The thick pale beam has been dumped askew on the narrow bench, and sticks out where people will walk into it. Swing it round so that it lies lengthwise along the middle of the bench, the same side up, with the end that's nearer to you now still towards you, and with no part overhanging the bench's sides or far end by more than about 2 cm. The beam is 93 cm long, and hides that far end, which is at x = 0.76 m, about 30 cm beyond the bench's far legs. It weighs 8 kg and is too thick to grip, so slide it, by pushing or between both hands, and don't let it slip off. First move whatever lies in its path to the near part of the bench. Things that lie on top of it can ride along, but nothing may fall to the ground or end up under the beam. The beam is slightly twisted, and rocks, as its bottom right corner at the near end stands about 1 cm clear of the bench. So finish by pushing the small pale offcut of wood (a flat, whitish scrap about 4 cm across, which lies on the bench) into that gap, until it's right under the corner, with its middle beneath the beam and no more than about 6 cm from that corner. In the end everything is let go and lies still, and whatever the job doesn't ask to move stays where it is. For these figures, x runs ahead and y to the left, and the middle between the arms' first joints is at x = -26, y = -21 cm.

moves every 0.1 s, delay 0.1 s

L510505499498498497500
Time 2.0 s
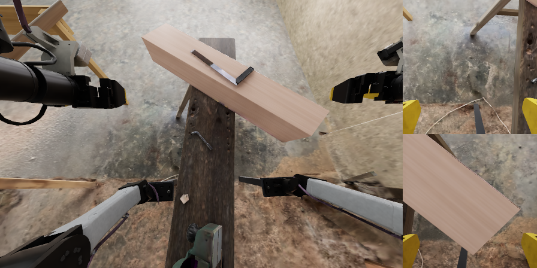C571 R611568305500589546600499503094 L435568300502588548600498500095

L520509497496496494500
L531515495493494491500
L537518493491491489500
L526514493492491491500
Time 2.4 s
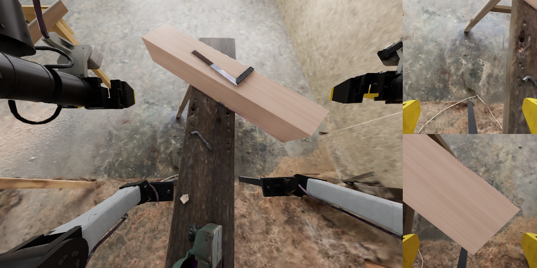C571 R611568305500589546600499503094 L443572300507590544600491501095

L526515492491489491500
L529516492490488492500
L532519491488489492500
L535521491487488492500
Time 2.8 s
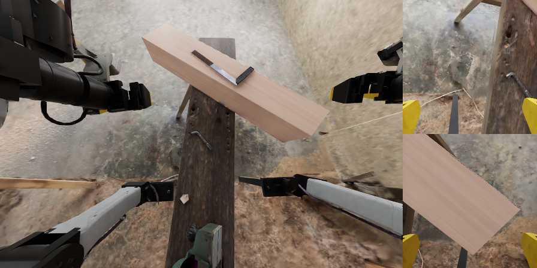C571 R611568305500589546600499503094 L455576298513592536598482509095

L534522491486486493500
L532522492486487495500
L533522492486486496500
L532522492486485498500
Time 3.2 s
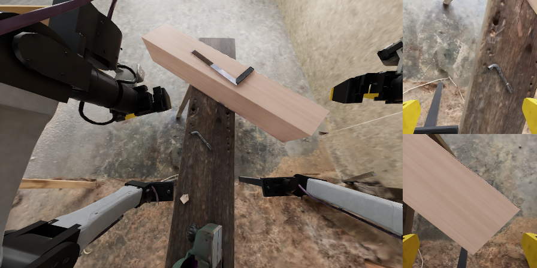C571 R611568305500589546600499503094 L466581297517595528596478517095

L530521491487485499500
L530521492487484500500
L531522492487483502500
L529521493488484502500
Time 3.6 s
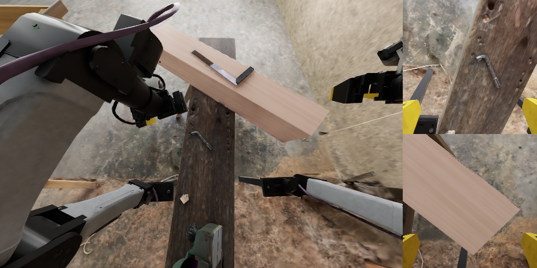C571 R611568305500589546600499503094 L480588294516598516593480531095

L530520494489483503500
L531518495490482504500
L530515496492483505500
L531516497493483505479
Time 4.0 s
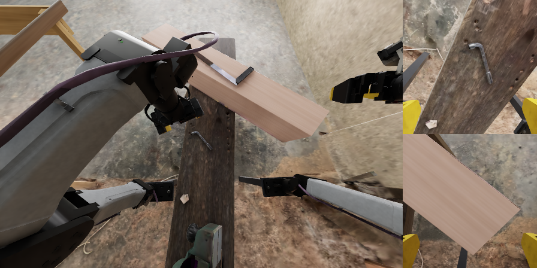C571 R611568305500589546600499503094 L491595292511599506589487543090

L530517497494481506479
L526516497495482506489
L524522498495483507468
L521527498496484507468
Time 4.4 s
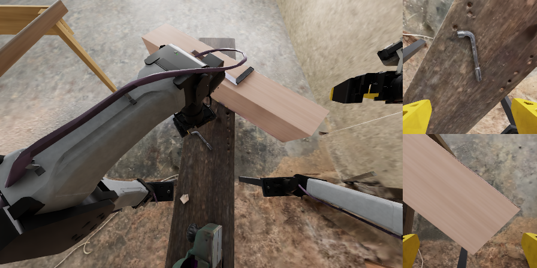C571 R611568305500589546600499503094 L500600291508600502584492554060

L515525499497487507483
L511526500498489506500
L505526499499491505500
L501527498499493505500
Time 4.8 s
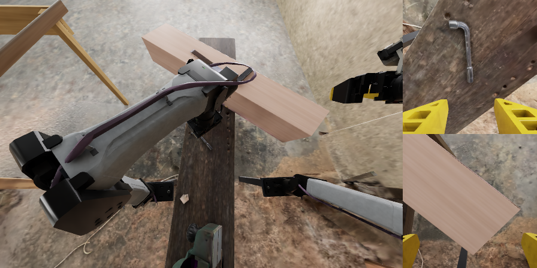C571 R611568305500589546600499503094 L506609291505600501578496563043

L499524497498495505500
L499521499499496505500
L497518499499497505500
L495517498499498505500
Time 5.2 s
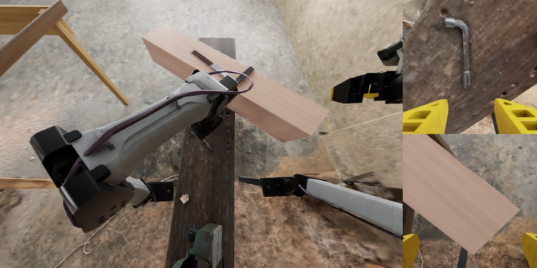C571 R611568305500589546600499503094 L508613291505600501576496565043

L494517497498499505500
L494516497498499505500
L494516497498499505500
L494516496498499505500
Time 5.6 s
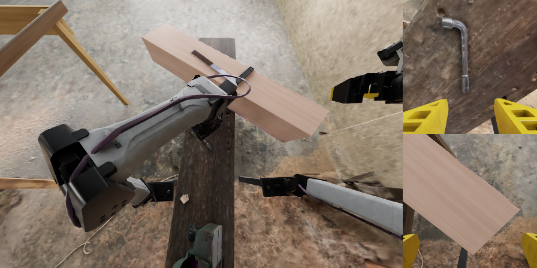C571 R611568305500589546600499503094 L508617291505600501576495565043

L493514496498499505500
L493511496498499505500
L494508496498499505500
L493507496498499506500
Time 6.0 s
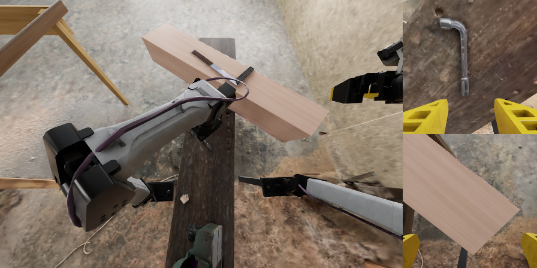C571 R611568305500589546600499503094 L508618292505600502576495565043

L493507495497499506500
L493506495497500505500
L494503495498500504500
L495500497
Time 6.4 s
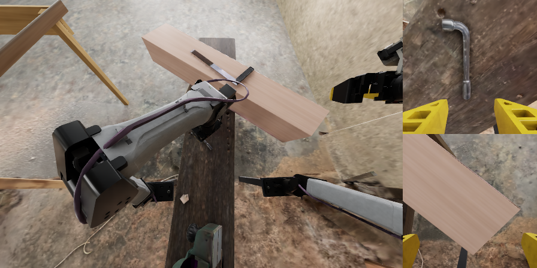C571 R611568305500589546600499503094 L507620291501600500575499566043

L496500497
L498500498
hold
hold
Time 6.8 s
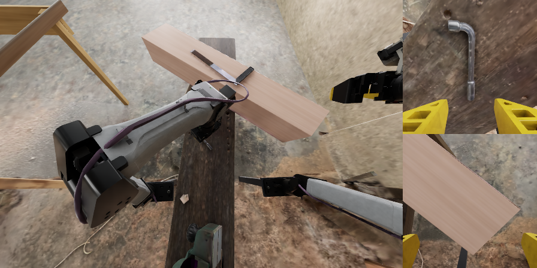C571 R611568305500589546600499503094 L506620290500600499575500566043

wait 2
L500511500500500500494
L500523501500501500494
L501534502
L505536506502501498500
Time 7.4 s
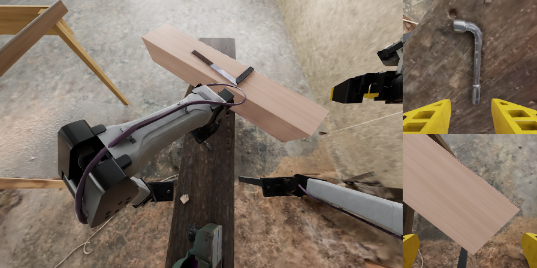C571 R611568305500589546600499503094 L504625289498600497575504566037

L508530509503501497500
L509524510504502496500
L509520510504502496500
L508518509503501496500
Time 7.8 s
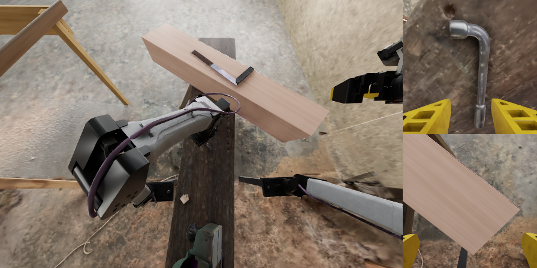C571 R611568305500589546600499503094 L504634289498600497575504566037

L507514508503502497500
L506512507502502497500
L505510506502501497500
L505510506502501498500
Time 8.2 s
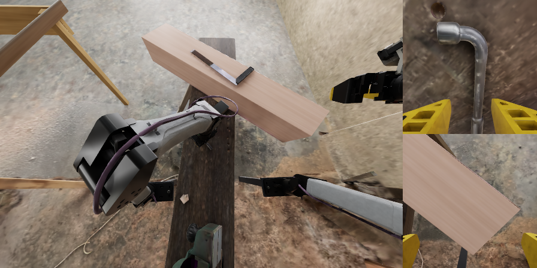C571 R611568305500589546600499503094 L505638289499600498576502565037

L504511505
L504510505
L504509505
L504507505
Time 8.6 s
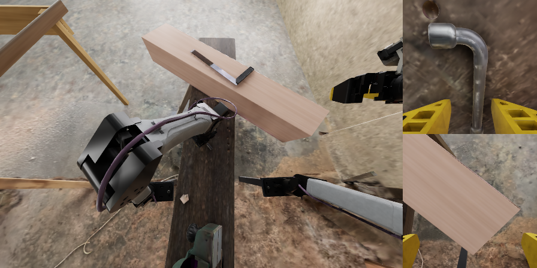C571 R611568305500589546600499503094 L505641289499600498576502565037

L504505505
L503504504
L503503504501501498494
L503503504501501498494
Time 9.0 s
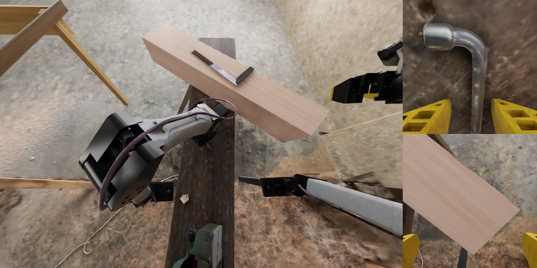C571 R611568305500589546600499503094 L505641290499600499576501565035

L502503503501501499488
L501503502500501499488
L501503501500501500488
L500503500499501500488
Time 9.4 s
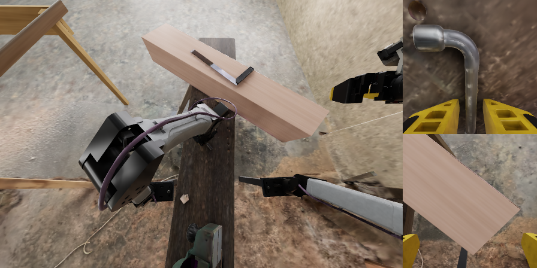C571 R611568305500589546600499503094 L506641291501600500576499565018

L499503499499501501490
L499503499499501501492
L499503499499501501494
L499503499499500501495
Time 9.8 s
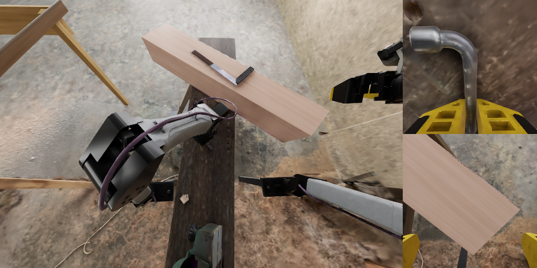C571 R611568305500589546600499503094 L507641291501600500576499564009

L499503499499500501495
L499503499499500501504
L499502499
L499502499
L499502499
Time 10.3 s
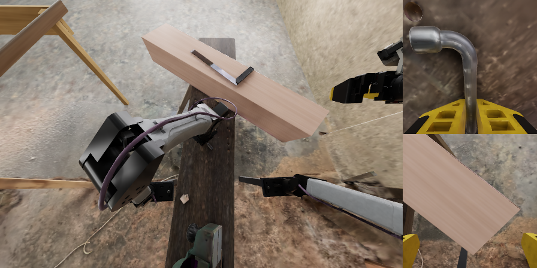C571 R611568305500589546600499503094 L507641291501600500577499564009

L499503499
L499502499
L499502499
L499502499
L499503499
L499502499
L499502499
L499502499
L499502499
L499491499
L499480499
L499465496
L501451494
L503449485502500498500
L504450474504501496500
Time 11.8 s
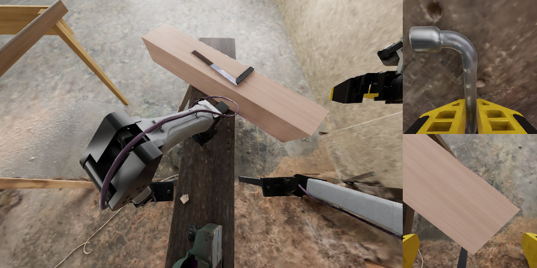C571 R611568305500589546600499503094 L506634287497600497577504563009

L502460462504501496500
L500472456503501497500
L498482462
L499485463502499498500
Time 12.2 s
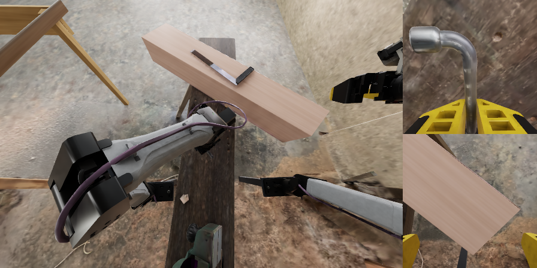C571 R611568305500589546600499503094 L506630275497600497581504559009

L501484464503500496500
L502483467503500495500
L504483466503501494500
L504484464503502494500
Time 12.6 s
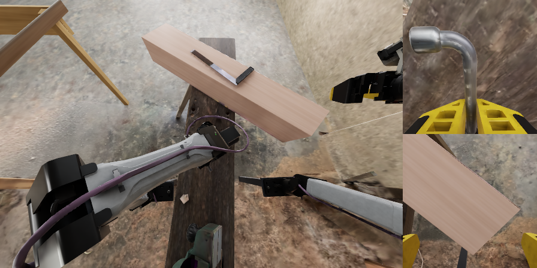C571 R611568305500589546600499503094 L505629263496600497583505555009

L503486466503502495500
L504486464503503495500
L505486463502503494500
L503487466502503495500
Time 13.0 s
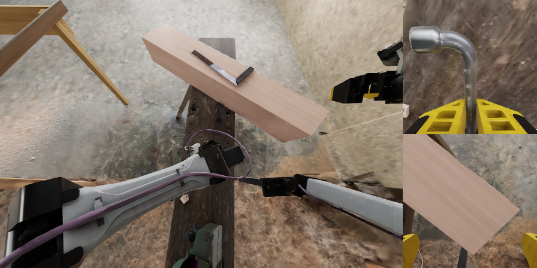C571 R611568305500589546600499503094 L505629250495600498588505548009

L503487465502504494500
L503487463501505494500
L503488465501505495500
L503490464501505495500
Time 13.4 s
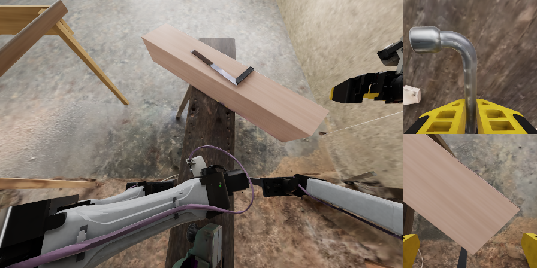C571 R611568305500589546600499503094 L505628238495600499593504538009

L503492463500505495500
L502498468500504495500
L504503477500502494500
L506509488500499493500
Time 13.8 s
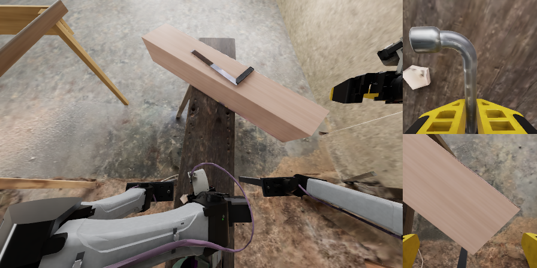C571 R611568305500589546600499503094 L503631227494600500596506528009

L508514495500497493500
L509515498500497493500
L511516498499497493500
L512511498499498493500
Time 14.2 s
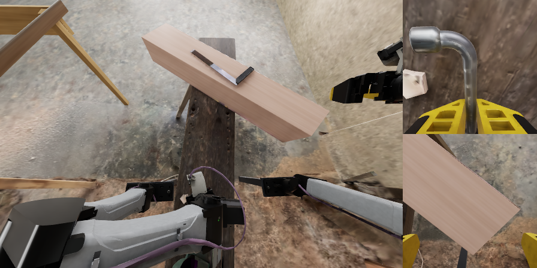C571 R611568305500589546600499503094 L502638226494600500595506529009

L513508498500498493500
L513503498500498493500
L511501499500498494500
L510498499499498494527
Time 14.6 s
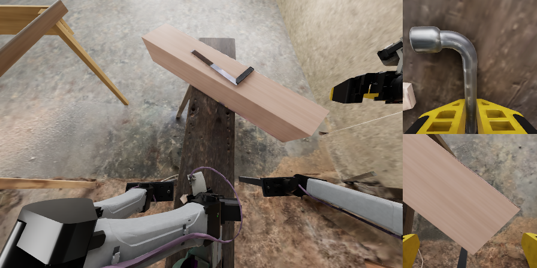C571 R611568305500589546600499503094 L503641226495600500596505529009

L510498499499498494527
L512498500500498493518
L517499500501498491500
L517499500501498491500
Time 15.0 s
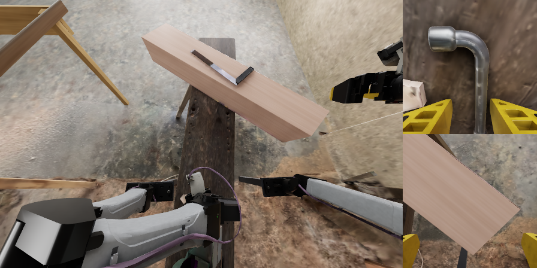C571 R611568305500589546600499503094 L500641226492600499595508529035

L517499500501498491500
L517487501501498491500
L517475501501498491500
L518457501501498491500
L516440501500498492500
L511436501500497493500
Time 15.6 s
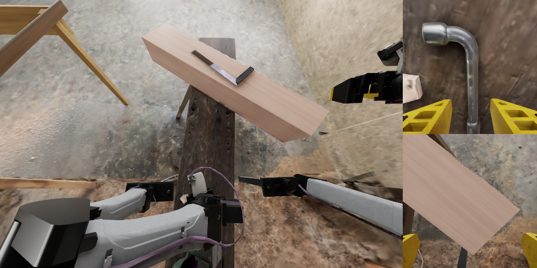C571 R611568305500589546600499503094 L505634226496600500596503529035

L501442501500498496500
L494462501
L492476501
L495484500
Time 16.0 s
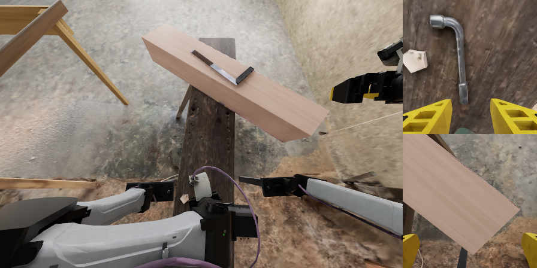C571 R611568305500589546600499503094 L505623226497600499596503529035

L499485500500498497500
L502485500500498496500
L503485500500498495500
L504486500500498495500
